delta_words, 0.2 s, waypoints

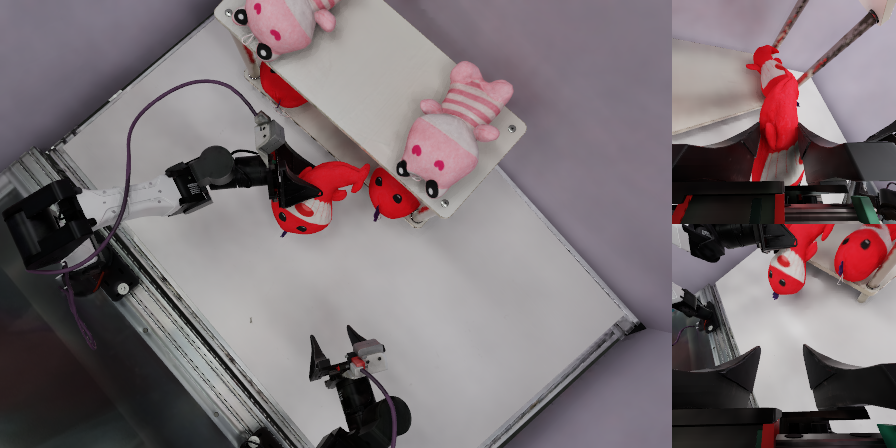R -10 982 -142, -30 36 88, 94 28 20, 67. L -46 1020 150, 99 12 11, 16 -60 -78, 56. Camera 1191, 0 100 6, 100 0 0

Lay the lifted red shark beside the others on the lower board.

R right 16 away 16 tipaway 6 cw 11 tipright 6 open 1 L right 16 down 7 away 44 tipnear 12 ccw 11 tipleft 4 close 40
